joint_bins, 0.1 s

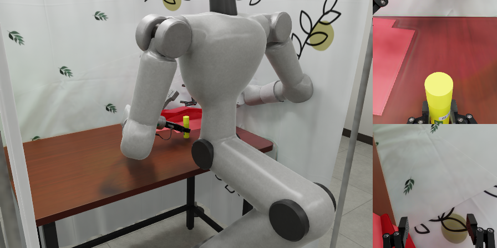R joints -4 38 -11 -75 -33 -61 -5, 433 -201 171, 60 79 13, 30 -37 88, 71. L joints -10 12 37 -80 4 6 -58, 317 -114 50, -1 -91 -42, -100 0 2, 24. Camera -754 763 577, 72 -60 -34, -63 -77 1

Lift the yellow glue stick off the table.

129 128 125 130 106 123 111 255 128 127 123 129 117 141 122 1
